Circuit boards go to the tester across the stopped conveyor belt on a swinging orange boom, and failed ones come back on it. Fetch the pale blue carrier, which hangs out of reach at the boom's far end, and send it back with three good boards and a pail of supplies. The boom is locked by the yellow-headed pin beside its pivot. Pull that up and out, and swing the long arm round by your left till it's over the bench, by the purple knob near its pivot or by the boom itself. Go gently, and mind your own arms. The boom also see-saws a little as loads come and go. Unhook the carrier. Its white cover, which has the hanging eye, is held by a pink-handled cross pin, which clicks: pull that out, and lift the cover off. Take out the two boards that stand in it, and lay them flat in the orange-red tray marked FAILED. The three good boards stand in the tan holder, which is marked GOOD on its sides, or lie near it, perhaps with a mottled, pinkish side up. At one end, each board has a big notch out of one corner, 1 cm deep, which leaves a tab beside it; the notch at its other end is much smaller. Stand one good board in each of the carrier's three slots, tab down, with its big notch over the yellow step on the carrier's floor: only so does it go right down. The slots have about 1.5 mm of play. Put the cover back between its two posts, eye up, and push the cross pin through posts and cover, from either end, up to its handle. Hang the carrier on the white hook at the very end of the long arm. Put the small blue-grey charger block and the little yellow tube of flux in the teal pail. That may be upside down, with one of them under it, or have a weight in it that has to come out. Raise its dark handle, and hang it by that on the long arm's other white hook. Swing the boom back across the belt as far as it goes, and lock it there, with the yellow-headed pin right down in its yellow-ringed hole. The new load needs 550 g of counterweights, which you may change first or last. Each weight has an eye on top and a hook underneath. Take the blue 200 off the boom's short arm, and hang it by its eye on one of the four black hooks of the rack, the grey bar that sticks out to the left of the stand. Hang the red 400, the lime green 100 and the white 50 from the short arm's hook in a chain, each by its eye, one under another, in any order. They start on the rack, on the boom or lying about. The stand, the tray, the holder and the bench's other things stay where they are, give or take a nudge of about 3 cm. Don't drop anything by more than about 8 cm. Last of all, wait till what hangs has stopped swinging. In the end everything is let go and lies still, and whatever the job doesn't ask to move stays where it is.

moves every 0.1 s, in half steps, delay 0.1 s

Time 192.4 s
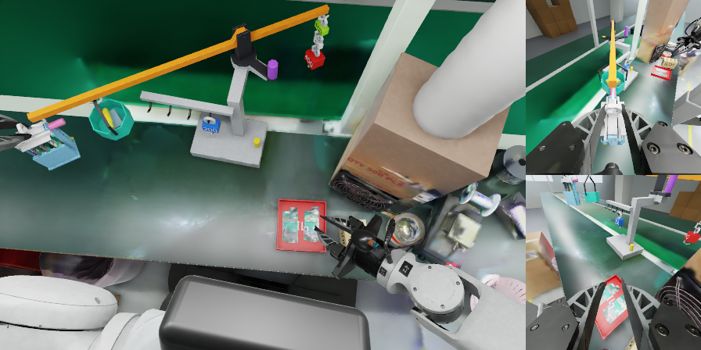C574 R531689277435553554564500577030e615601198 L389653316570562536545500411027e384562247

L524500510
L522504508
L517508507
L513514504
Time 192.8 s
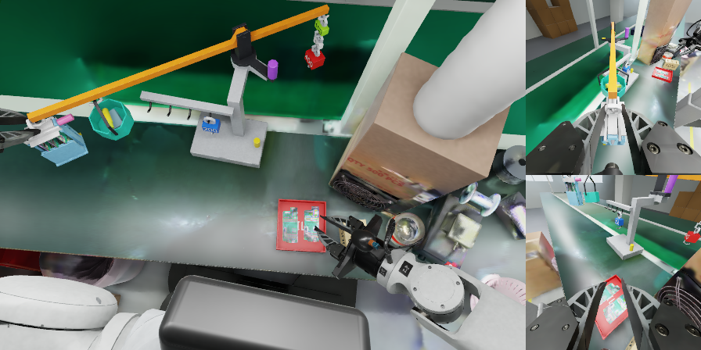C574 R531689277435553554564500577030e615601198 L394653318570562536545501411027e384561247

L511518502
L508524501
L506528501
L504532499
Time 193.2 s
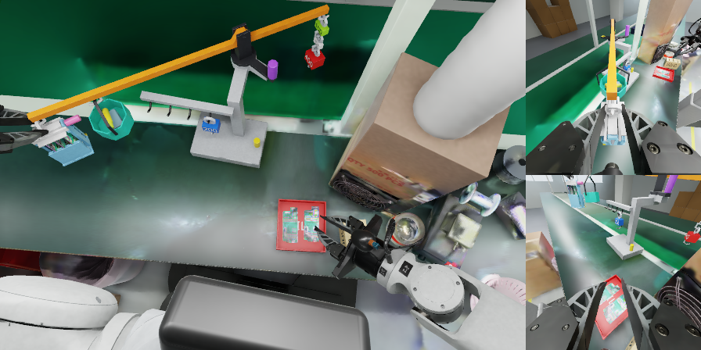C574 R531689277435553554564500577030e615601198 L396656319570562536545501411027e384563248

L502536498
L502534498
L504530497
L502518498
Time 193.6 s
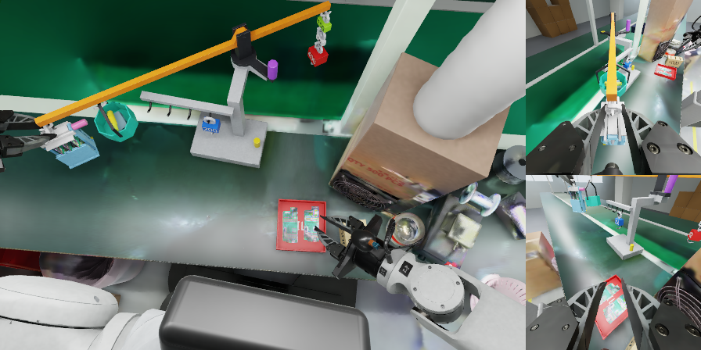C574 R531689277435553554564500577030e615601198 L396662320570562536545501411027e382567249

L502508498
L500504498
L500504498
L502504498
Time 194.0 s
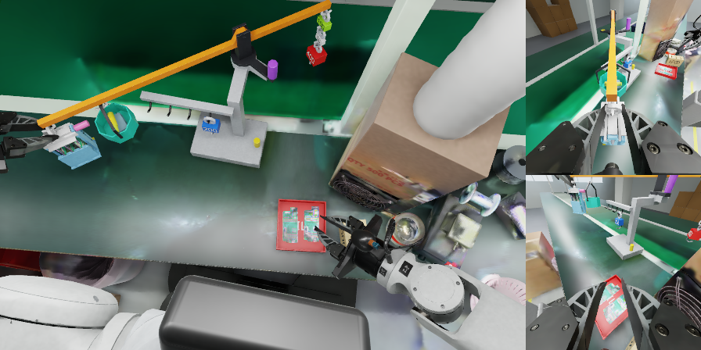C574 R531689277435553554564500577030e615601198 L396663320570562536545501411027e382568249

L502504498
L500504498
hold
hold
hold
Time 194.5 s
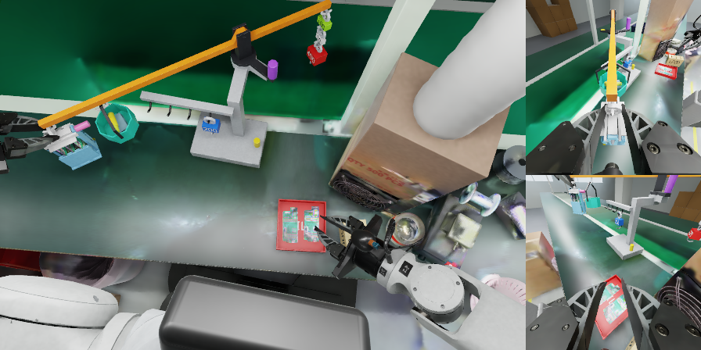C574 R531689277435553554564500577030e615601198 L396664319570562536545500411027e382569249

hold
L500500498500500500516
L500500500500500500516
L500500500500500500513
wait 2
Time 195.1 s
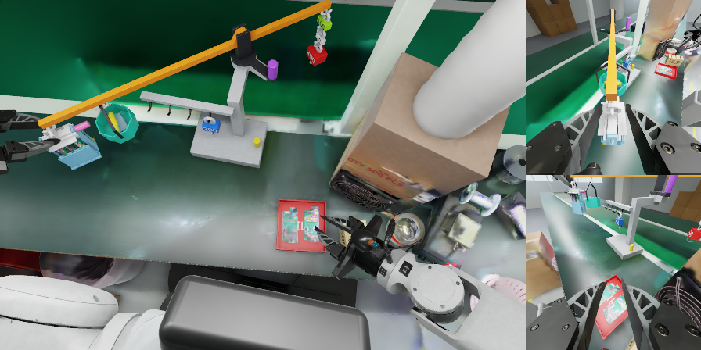C574 R531689277435553554564500577030e615601198 L396664319570562536545500411041e382568249

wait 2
L486486492
L471474485
L457438483
L454410481
